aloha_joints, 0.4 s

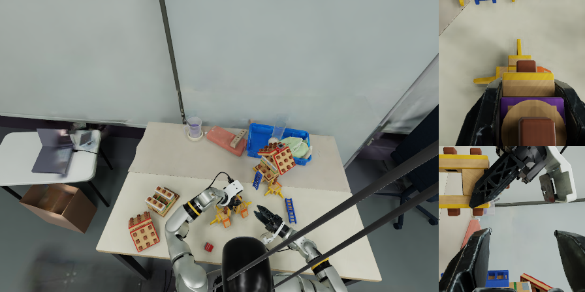R joints -1 -62 11 -18 -35 -27 -9, 284 -94 184, 65 76 6, -4 -4 100, 49. L joints -75 37 -46 8 -66 65 -17, 354 -20 137, 34 -62 -71, -86 -51 3, 31. Camera -103 78 1016, 66 -1 -75, 2 -100 3
[-1.313, 0.652, -0.808, 0.143, -1.145, 1.129, -0.288, 0.38, -0.012, -1.078, 0.190, -0.308, -0.606, -0.478, -0.152, 0.60]

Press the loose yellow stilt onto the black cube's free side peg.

[-1.326, 0.635, -0.855, 0.173, -1.083, 1.079, -0.324, 0.00, -0.012, -1.078, 0.190, -0.308, -0.606, -0.478, -0.152, 0.60]
